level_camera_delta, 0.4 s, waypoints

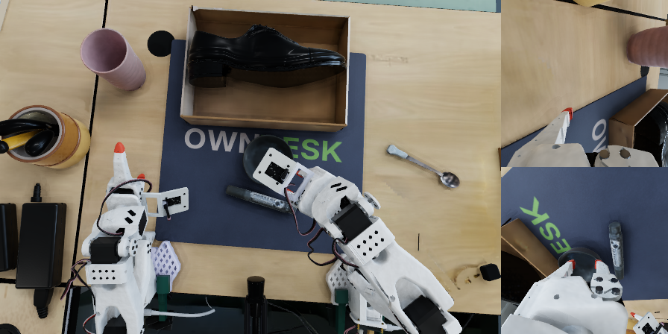R 78 481 31, -22 91 35, -53 19 -83, 27. L -186 508 53, -2 73 69, 10 -68 72, 115. Camera 555, 1 99 12, 100 -1 0

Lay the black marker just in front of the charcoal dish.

done
